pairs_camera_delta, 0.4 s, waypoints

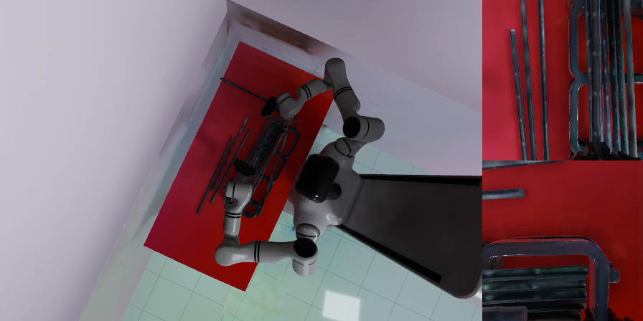R 229 -170 1288, 18 14 97, 51 -86 4, 21. L -16 113 1190, 0 5 100, 87 49 -3, 11. Camera 1326, 0 -4 -100

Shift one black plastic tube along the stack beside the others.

R: position x=-1 y=-1 z=-24 rotation rx=-0.2 ry=-0.1 rz=+0.0 grip=-1 | L: position x=+0 y=+0 z=+0 rotation rx=+0.0 ry=+0.0 rz=+0.0 grip=-11
